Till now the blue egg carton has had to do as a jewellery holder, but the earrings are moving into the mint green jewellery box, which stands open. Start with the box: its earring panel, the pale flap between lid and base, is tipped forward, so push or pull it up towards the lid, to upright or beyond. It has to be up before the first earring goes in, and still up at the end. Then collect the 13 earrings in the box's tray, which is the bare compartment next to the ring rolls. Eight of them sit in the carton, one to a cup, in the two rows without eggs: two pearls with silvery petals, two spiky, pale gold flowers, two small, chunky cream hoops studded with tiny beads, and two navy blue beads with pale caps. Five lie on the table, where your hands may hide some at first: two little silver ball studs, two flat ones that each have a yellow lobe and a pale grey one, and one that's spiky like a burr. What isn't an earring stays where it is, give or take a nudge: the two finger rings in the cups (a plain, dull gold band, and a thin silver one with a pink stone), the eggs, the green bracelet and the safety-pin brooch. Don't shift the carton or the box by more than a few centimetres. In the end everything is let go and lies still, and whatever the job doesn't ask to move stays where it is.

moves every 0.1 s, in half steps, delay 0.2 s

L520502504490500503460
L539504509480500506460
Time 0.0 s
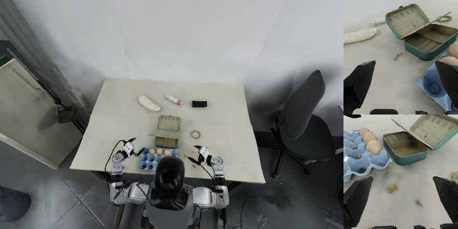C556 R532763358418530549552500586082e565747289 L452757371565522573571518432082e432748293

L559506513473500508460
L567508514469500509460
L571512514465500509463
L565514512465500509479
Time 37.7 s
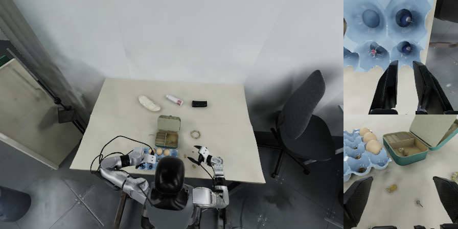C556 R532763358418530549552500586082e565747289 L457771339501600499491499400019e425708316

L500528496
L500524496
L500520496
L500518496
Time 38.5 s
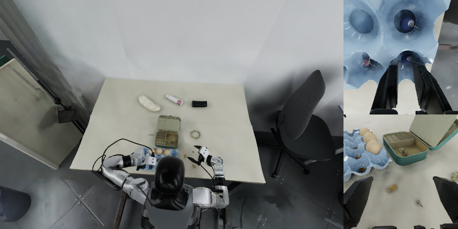C556 R532763358418530549552500586082e565747289 L458778339501600499492499400018e426711318

L500504496
L499504494
L499504494
L497504494
L497504494
L499504494
L497504494
L497504494
L497504494
L499504494
L499504494
L500504496
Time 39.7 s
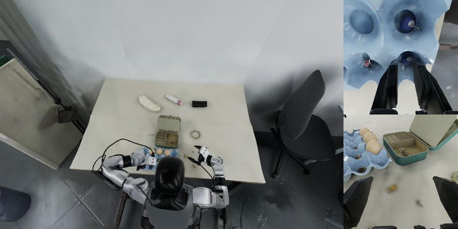C556 R532763358418530549552500586082e565747289 L458778339501600499492499400018e426712318

L500504496
L500502496
L500502496
L500502496
L500502496
L500502496
L500502496
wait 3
L500502500500500500494
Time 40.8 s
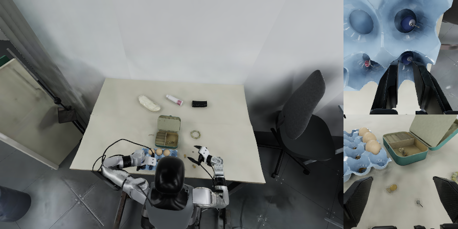C556 R532763358418530549552500586082e565747289 L458778338501600498492498400018e426712318

L500502500500500500494
L500500502500500500491
L500500502500500500492
L500500502500500500493
L500500500500500500495
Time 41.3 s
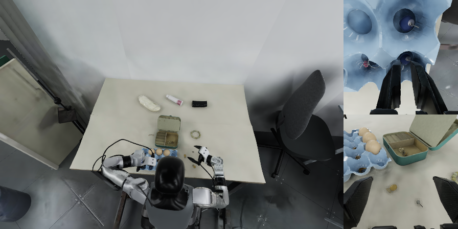C556 R532763358418530549552500586082e565747289 L457779338501600498492498400012e426712318

L500500500500500500495
L500500500500500500504
hold
L500470500
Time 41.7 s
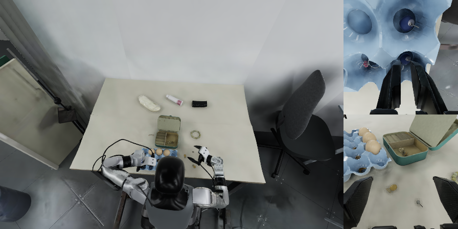C556 R532763358418530549552500586082e565747289 L457779338501600498492498400012e426712318

L500440500
L504410504
L508400501
L536420527501486488500
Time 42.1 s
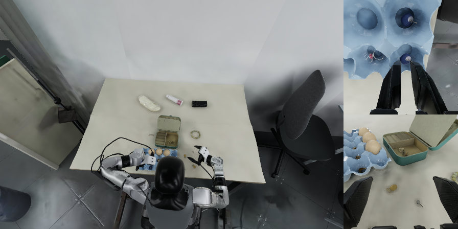C556 R532763358418530549552500586082e565747289 L457772338501600498492499400012e426709317

L563444553506474477500
L593474580507460465500
L603484599513452461500
L610492609512450459500
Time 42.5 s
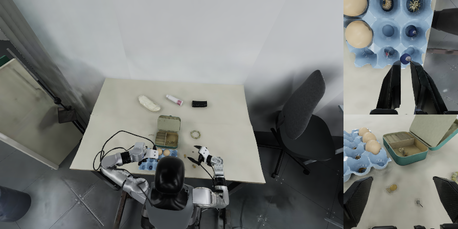C556 R532763358418530549552500586082e565747289 L465760344509600500499500400012e428706320

L606490611514448459500
L606486615517446460500
L604486615516446458500
L602488614514448459500
